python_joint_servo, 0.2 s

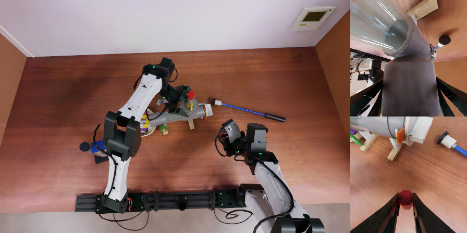R joints -4 61 21 -17 -28 -25, 244 -185 70, 51 44 -74, 54 -84 -13, 21. L joints -24 132 116 -74 50 -90, 359 -49 143, -31 -70 -64, 92 -40 1, 74. Camera 37 15 903, 35 0 -94, -4 -100 -1
right.servo_j([-0.078, 1.057, 0.369, -0.304, -0.496, -0.444])
right.gripper.move(0.021)
left.servo_j([-0.422, 2.308, 2.026, -1.296, 0.875, -1.565])
left.gripper.move(0.074)

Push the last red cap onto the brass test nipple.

right.servo_j([0.087, 1.001, 0.282, -0.140, -0.471, -0.689])
right.gripper.move(0.010)
left.servo_j([-0.421, 2.327, 1.989, -1.286, 0.793, -1.565])
left.gripper.move(0.063)
